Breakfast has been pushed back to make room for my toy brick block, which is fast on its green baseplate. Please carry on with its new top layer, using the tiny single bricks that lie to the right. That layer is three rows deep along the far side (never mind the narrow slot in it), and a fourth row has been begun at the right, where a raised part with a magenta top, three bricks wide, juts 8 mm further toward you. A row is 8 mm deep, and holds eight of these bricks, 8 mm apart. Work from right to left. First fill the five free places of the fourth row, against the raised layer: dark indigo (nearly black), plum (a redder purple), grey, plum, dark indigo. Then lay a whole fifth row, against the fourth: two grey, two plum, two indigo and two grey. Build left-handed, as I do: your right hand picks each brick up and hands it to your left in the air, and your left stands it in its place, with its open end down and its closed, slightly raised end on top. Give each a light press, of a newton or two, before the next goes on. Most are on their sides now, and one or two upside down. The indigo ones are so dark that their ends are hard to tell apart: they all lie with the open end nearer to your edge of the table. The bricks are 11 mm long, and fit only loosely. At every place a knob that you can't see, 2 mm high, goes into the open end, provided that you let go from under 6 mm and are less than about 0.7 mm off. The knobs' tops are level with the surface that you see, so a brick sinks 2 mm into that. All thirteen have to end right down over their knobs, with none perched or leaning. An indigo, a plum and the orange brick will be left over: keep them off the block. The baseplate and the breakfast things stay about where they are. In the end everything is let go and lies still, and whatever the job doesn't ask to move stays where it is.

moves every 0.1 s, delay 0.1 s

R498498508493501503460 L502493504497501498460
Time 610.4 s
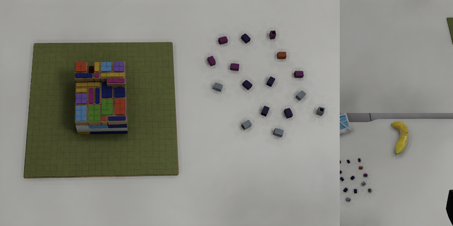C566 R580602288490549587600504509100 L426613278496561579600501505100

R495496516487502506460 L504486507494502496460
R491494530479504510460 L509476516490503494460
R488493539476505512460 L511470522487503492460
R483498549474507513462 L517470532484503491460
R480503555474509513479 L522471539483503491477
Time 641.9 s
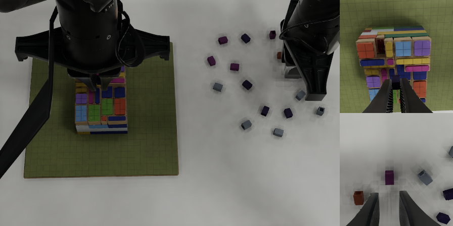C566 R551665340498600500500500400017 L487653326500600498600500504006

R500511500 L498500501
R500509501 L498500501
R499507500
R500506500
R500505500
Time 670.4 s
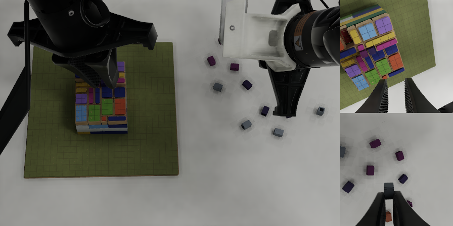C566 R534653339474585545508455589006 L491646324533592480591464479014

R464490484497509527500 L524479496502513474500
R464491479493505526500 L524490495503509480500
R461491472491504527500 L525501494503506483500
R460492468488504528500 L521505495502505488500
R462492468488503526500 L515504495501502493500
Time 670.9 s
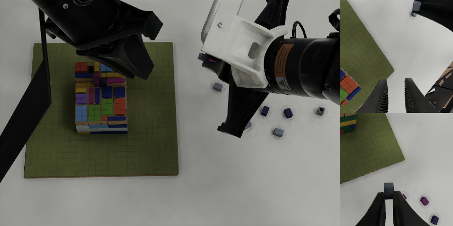C566 R519650332450574545536470589006 L501642324558578478570438464014

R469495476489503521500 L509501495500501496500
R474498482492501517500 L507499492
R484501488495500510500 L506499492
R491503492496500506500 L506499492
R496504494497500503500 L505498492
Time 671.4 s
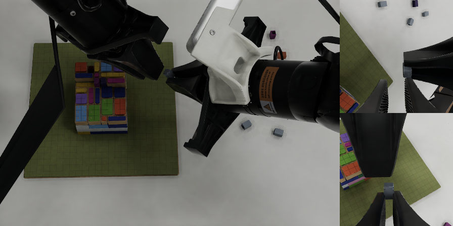C566 R509647325436566540543488589006 L503644325561577479567436463014

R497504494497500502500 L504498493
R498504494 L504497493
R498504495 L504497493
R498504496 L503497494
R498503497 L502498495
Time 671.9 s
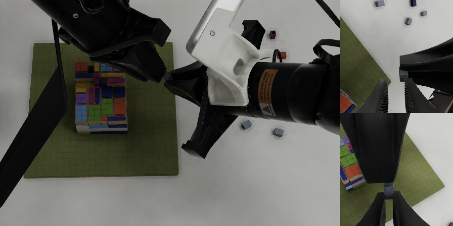C566 R509647324435565539544491589006 L504644324561576479567436463014

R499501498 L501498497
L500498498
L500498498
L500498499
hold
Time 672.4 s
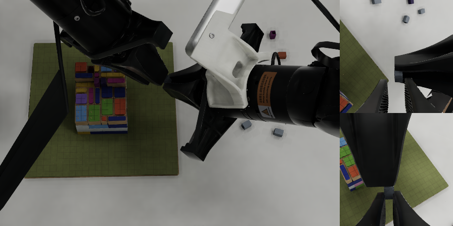C566 R508648324435565538544492589006 L504644323562576478566435463014

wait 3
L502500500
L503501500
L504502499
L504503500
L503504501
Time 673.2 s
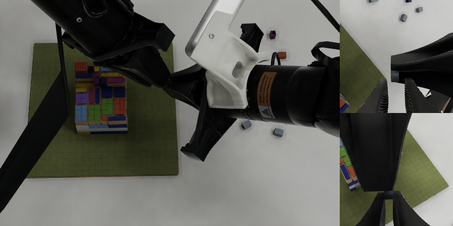C566 R508648323435566538544492590006 L505643322562575477566435463014

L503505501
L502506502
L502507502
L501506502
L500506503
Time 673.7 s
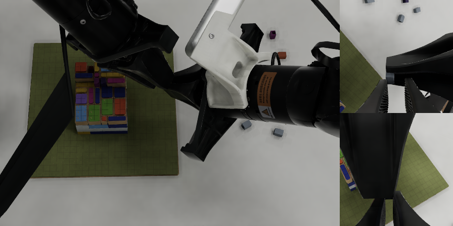C566 R508648323435566538544492590006 L506643322562575477565434462014

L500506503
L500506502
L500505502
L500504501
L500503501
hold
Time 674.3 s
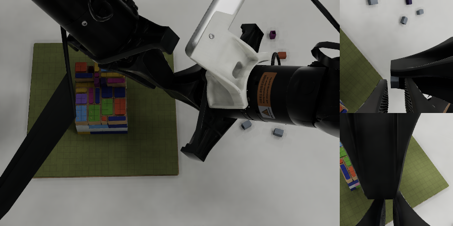C566 R508648323435566538544492590006 L506645323562576478566435463014

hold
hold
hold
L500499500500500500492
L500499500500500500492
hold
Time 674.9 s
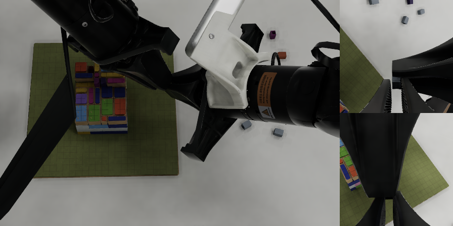C566 R508648323435566538544492590006 L506645323562576478566435463007

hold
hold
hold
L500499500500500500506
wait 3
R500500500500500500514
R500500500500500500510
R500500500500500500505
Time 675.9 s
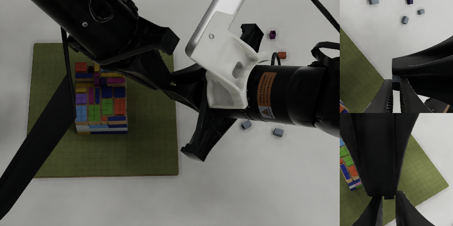C566 R508648323435566538544492590014 L506645323562576478566435463006

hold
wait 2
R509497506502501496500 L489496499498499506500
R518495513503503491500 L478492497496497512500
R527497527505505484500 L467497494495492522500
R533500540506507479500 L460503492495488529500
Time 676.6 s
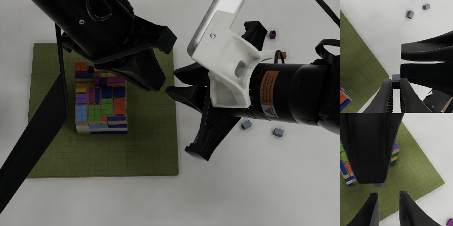C566 R511648325438568539543488589017 L503644322556579476572439467006

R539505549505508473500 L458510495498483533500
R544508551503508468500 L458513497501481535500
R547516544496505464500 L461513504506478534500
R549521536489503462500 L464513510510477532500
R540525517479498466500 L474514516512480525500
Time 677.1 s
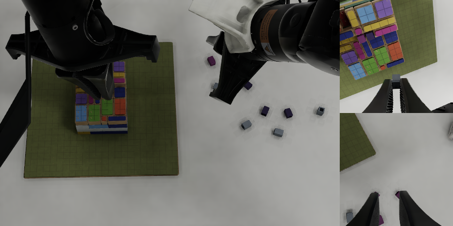C566 R524649344471583548541465584017 L488647320521596484597477488006

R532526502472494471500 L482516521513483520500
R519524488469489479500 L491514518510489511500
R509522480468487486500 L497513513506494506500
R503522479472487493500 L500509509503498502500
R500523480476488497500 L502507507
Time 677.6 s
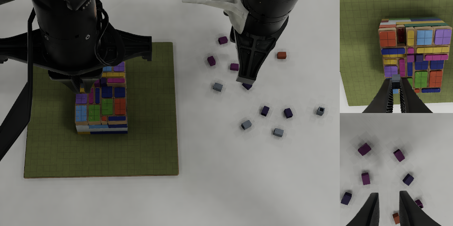C566 R533658345500599516521484596017 L483652324501600497600499505006

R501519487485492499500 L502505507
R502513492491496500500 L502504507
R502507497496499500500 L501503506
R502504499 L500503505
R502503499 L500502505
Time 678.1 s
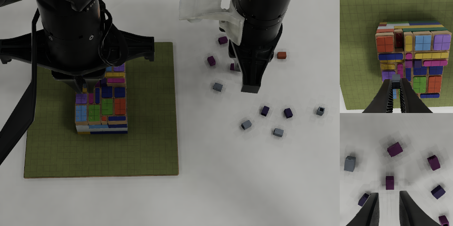C566 R533664341501600501512499599017 L483653325501600497600499505006

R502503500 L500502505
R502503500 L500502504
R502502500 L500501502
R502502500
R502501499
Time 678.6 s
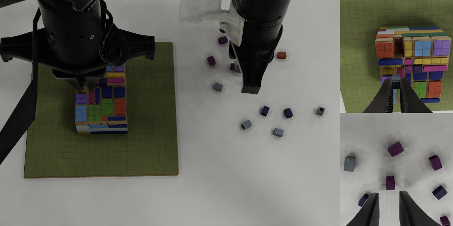C566 R533665341501600501512499599017 L483654326501600498600499505006

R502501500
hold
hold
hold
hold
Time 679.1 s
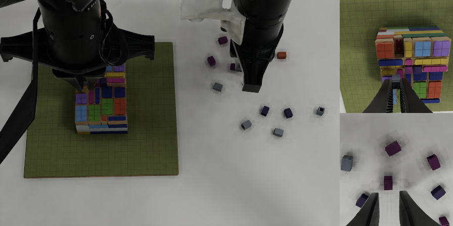C566 R534665341501600500512500599017 L483654326501600498600499505006

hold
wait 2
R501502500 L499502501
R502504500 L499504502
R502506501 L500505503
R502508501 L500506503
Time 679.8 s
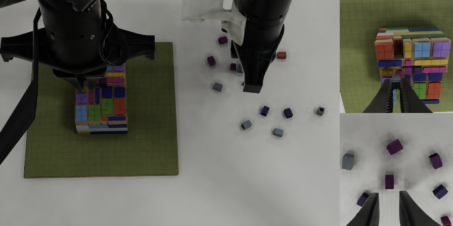C566 R534665341501600499513501599017 L483654326501600498600499505006

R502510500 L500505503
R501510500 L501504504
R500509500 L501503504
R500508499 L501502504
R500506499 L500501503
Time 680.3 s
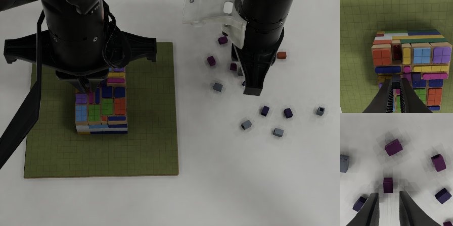C566 R535668341501600499513501599017 L484656327500600498600500505006

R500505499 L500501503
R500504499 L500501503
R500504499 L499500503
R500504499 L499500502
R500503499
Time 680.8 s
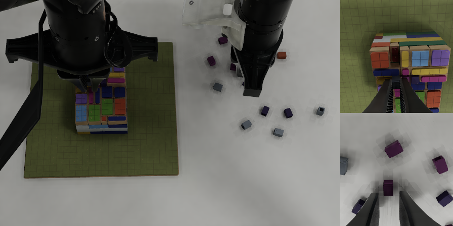C566 R535669341501600499513501599017 L484656327501600498600500505006

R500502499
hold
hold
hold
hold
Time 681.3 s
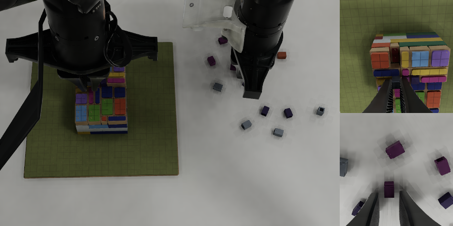C566 R535669341501600499513501599017 L484656327501600498600500505006

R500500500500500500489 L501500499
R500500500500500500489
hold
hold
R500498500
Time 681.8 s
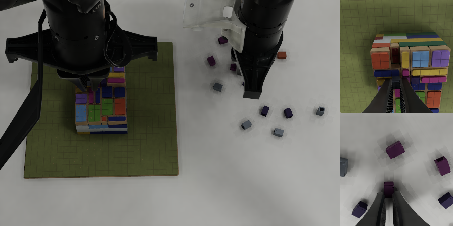C566 R535669341501600499513501599006 L484656327501600498600500505006

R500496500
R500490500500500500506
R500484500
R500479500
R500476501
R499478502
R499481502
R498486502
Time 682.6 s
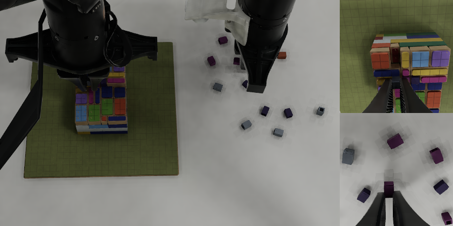C566 R535664341501600499513501599006 L484656327501600498600499505006

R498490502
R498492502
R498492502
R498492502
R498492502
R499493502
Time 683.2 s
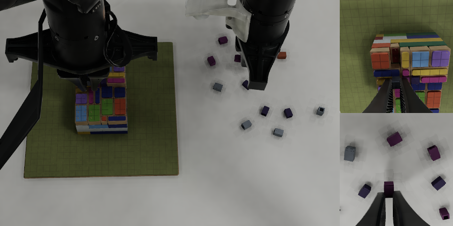C566 R535663341501600499513501599006 L484656327501600498600499505006

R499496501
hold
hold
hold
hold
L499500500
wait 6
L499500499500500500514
